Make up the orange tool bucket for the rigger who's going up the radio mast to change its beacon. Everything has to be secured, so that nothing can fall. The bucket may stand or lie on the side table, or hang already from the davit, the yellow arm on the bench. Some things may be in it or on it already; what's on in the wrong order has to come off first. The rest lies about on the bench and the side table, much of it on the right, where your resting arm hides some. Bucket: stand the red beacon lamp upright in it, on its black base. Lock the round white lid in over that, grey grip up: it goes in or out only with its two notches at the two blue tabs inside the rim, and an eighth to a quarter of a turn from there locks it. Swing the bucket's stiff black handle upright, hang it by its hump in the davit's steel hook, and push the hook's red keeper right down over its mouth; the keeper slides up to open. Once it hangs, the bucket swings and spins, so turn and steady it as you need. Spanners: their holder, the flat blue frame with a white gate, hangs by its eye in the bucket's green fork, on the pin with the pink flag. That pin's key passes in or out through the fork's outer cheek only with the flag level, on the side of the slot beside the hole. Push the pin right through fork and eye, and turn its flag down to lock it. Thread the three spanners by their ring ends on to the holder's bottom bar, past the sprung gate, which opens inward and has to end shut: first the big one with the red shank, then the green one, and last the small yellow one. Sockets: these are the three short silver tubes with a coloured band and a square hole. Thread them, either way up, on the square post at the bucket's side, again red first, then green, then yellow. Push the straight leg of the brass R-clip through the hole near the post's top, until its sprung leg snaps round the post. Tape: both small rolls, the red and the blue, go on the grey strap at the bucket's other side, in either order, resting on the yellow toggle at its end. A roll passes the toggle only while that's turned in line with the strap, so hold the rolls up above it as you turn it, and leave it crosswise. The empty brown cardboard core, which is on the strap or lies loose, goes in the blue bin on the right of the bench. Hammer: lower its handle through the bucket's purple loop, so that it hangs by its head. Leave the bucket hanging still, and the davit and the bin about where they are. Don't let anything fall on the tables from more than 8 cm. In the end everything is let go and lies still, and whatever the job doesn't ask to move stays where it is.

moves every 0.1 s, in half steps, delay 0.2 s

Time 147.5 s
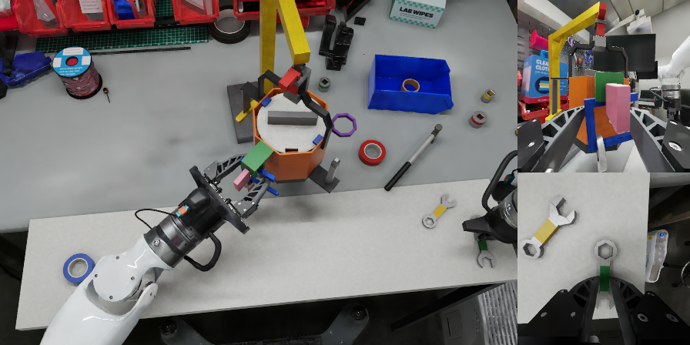C564 R614720322499600498600501498013e590592269 L501673343574479564566503425048e405689227

R436442516513478513490
R420458517515476515490e485474465
R424472515513478515490e486482475
R439484505509482511490
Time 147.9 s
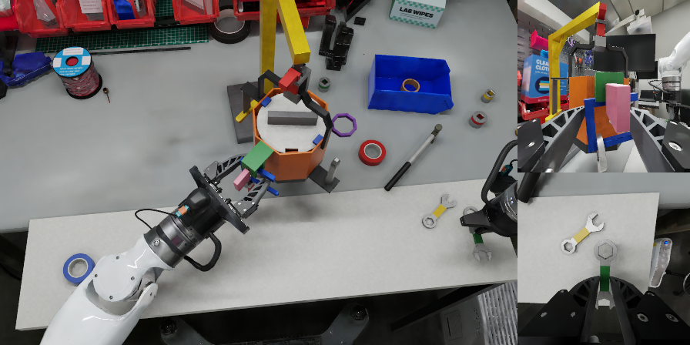C564 R603710325492600504599508510013e589588263 L501673343574479564566503425048e405689227

R439486509511482513490
R431484508511478515490
R439486507509482513490
R439486505511482513490
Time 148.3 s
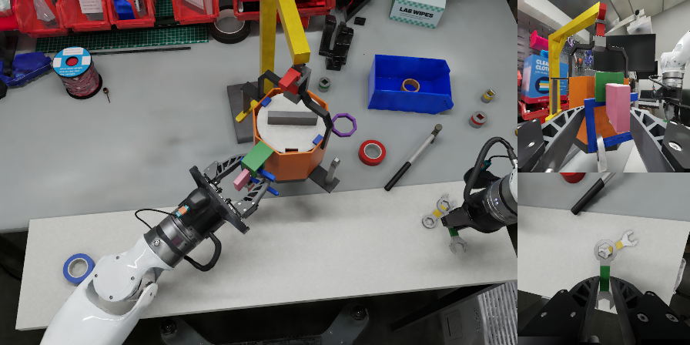C564 R589706327481598510595516527013e589586258 L501673343574479564566503425048e405689227

R431486504513478515490
R442488503509482513490
R442488503509482513490
R433484504513480515490
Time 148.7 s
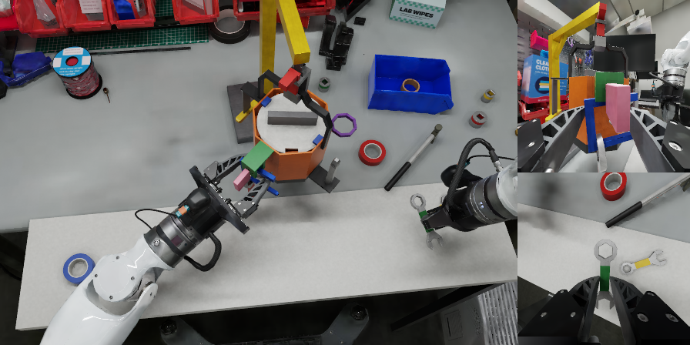C564 R576704328470594514589522541013e591586255 L501673343574479564566503425048e405689227

R446486501511484513490
R446486499511482513490
R434484498513478515490
R446486497511484513490
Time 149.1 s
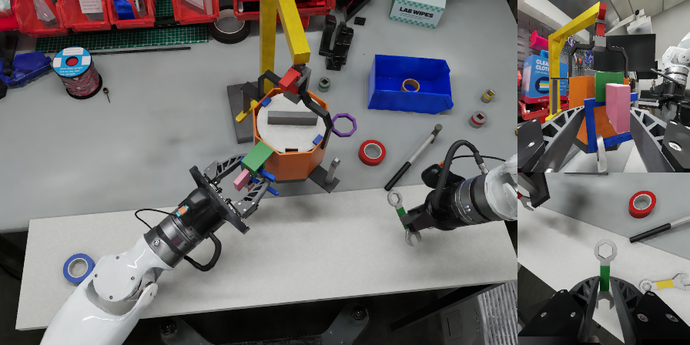C564 R566701328460590517581526552013e594586253 L501673343574479564566503425048e405689227

R446484495511484513490e527510488
R436480494515478517490
R450484496511484513490
R453484492509484513490
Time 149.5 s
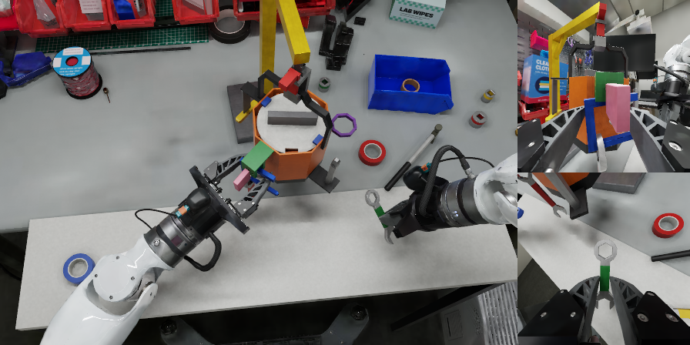C564 R554698328448584519570528566013e598588252 L501673343574479564566503425048e405689227

R439478490515478517490
R455484492511486513490
R454488494513488515490
R438486496518482520490
